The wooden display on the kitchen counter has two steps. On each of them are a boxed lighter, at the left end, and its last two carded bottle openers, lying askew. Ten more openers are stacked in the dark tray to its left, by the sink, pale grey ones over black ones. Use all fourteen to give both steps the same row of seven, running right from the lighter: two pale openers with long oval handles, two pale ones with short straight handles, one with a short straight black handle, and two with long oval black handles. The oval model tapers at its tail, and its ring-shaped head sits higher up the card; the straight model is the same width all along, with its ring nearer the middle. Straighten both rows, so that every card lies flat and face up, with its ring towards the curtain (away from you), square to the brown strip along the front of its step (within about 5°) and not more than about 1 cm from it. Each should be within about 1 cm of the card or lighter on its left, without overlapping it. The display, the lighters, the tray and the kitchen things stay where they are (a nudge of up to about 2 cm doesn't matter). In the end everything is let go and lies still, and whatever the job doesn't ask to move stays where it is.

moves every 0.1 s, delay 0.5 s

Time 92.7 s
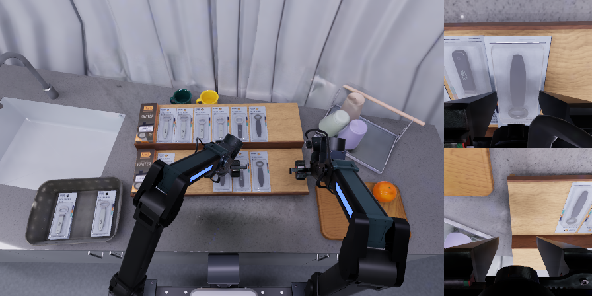C562 R572718346501590543400500502058 L497743354502597524400502500051

L497504503
L497504502
L497504502
L496504502
L497503502
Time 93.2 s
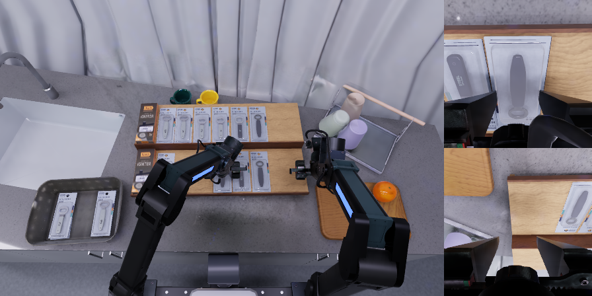C562 R572718346501590543400500502058 L497745354501597524400501500051

L498501501
hold
hold
hold
hold
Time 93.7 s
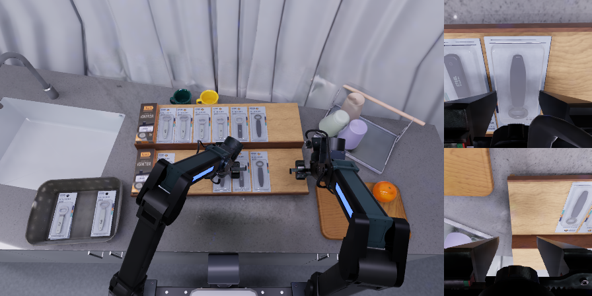C562 R572718346501590543400500502058 L496746354500597525400500500051

L500500500500500500514
L500500500500500500506
hold
hold
hold
hold
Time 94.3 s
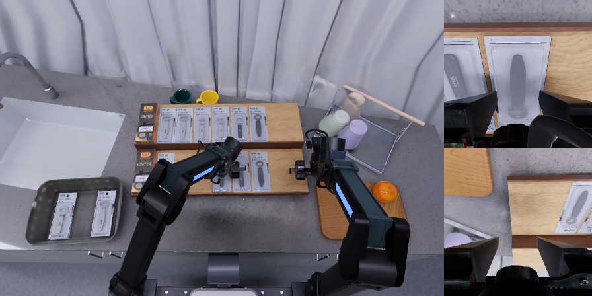C562 R572718346501590543400500502058 L496746355499597525400499500052

hold
R493502501 L500492500
R486504501499500500500 L500485500
R474507502498500500500 L498473499
R468509503497500500500 L495465498
R465509505 L483474493
R467509504498502500500 L472487489
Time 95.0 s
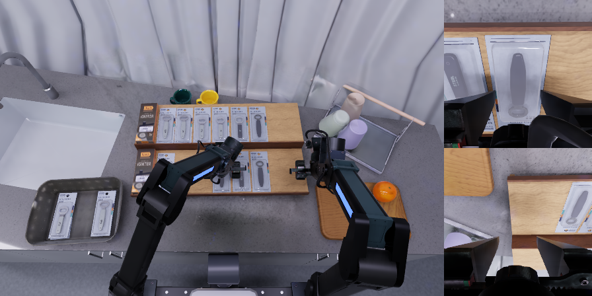C562 R572718346501590543400500502058 L496746354499597525400499500057

R467509504498502500500 L465497487
R467508505498502500500 L467498489
R466509504498502500500 L470497490
R467509503497502500500 L470497490
R467510503497501499500 L469497489
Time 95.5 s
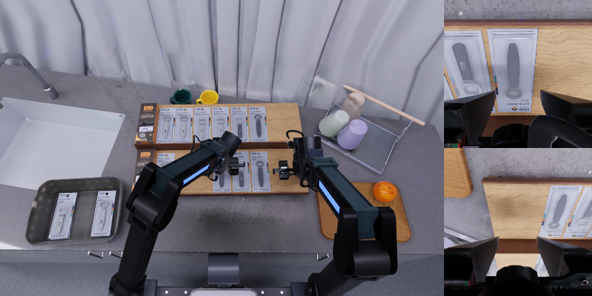C562 R557722347500592539400500499058 L490736352498597525400499499057

R467510503497501499500 L469497489501501499500
R467510502497502499500 L469498490
R467510502497502499500 L469498490
R467510502497502499500 L469498489
R467510502497501499500 L469497489
